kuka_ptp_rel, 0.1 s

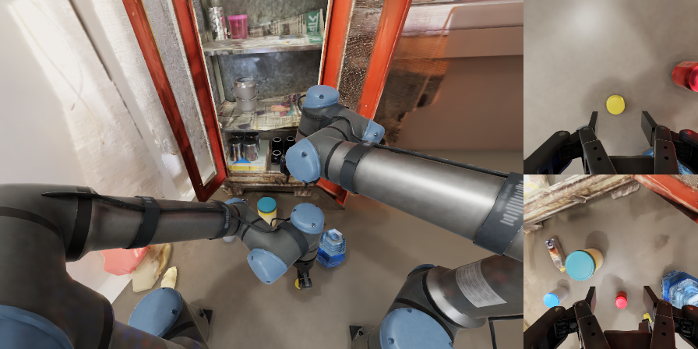R joints -44 -78 -111 -72 91 61, 396 -51 276, 10 13 -99, -27 -95 -15, 59. L joints -133 -86 -135 -49 90 216, 177 -67 66, -1 0 -100, 98 18 -1, 54. Camera -112 -9 744, 75 12 -65, 11 -99 -6

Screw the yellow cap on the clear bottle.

R: GRIP(60.0)
L: PTP_REL {A1 -0.16, A2 -0.83, A3 -0.42, A4 1.25, A5 0.00, A6 -0.24}
